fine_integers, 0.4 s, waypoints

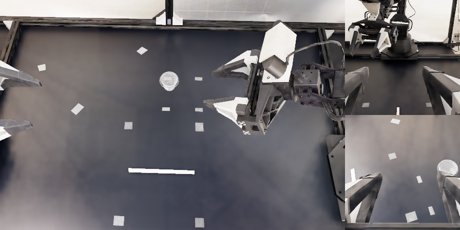R 108 -97 196, 23 86 -46, 96 -27 -2, 58. L 6 175 311, 1 -100 1, -100 -1 0, 58. Camera -196 -31 697, 44 1 -90, 3 -100 0
10767,-9723,19627,-17953,-13447,-10776,5820,555,17542,31116,12100,-11942,12220,5820

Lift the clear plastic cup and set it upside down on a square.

20615,-2698,10609,-22538,-14402,-7580,5820,555,17532,31102,12104,-11945,12218,5820
